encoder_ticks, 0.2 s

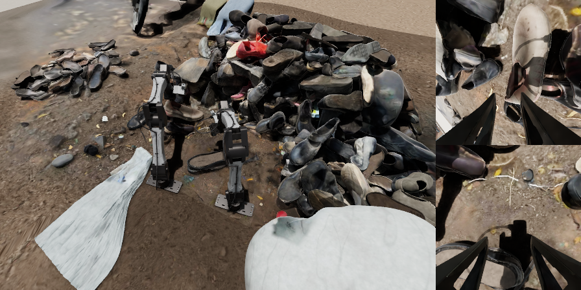R joints 25 104 84 -49 -13 -18, 367 9 120, 23 35 -91, 72 -69 -8, 69. L joints 18 128 137 -71 4 88, 507 359 205, 46 8 -88, -83 -31 -46, 41. Camera -414 -250 1008, 60 20 -78, 31 -95 0
2333,3230,3009,1492,1902,1847,69,2255,3507,3603,1243,2089,3046,41

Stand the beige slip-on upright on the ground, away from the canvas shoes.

2395,3416,3207,1515,2064,2139,62,2256,3535,3606,1234,2073,3061,40
